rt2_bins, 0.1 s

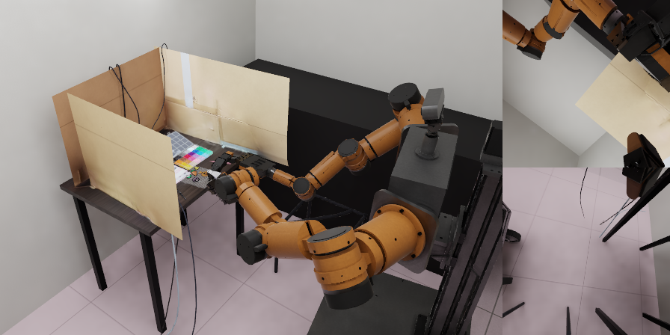R 784 -105 54, 27 44 -86, -76 65 9, 150, tips -95 -46 167, -184 -207 115, -161 -230 108, -37 -90 43, -19 -109 35. L 779 -54 202, 4 -94 33, 11 -33 -94, 151, tips -95 47 167, -184 208 114, -159 230 107, -37 91 41, -19 109 34. Base. Camera 9 1323 1267, 36 -74 -56, -90 -44 0

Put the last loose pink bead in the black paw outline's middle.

1 128 128 128 128 128 128 0 128 128 128 128 128 128 128 128 128 128 128 128 128 128 128 128 128 128 128 128 128 0 128 128 128 128 128 128 128 128 128 128 128 128 128 128 128 128 128 128
